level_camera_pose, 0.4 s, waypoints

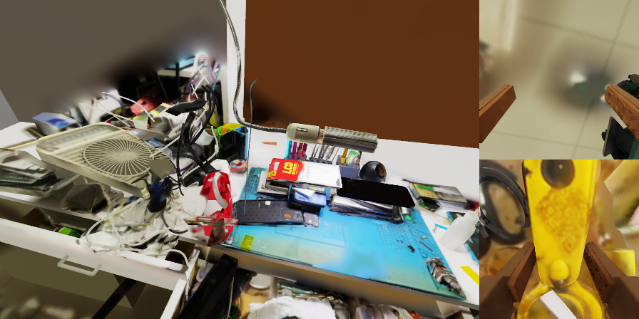R 269 603 97, -14 97 18, 78 -1 63, 35. L -418 913 -130, 0 99 15, 100 0 2, 72. Base. Camera 529, 0 57 82, 100 0 0
R567651274486597518578499563035 L396728217500599515600500502072 B500500500

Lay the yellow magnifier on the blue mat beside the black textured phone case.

R558619296485597517578501563020
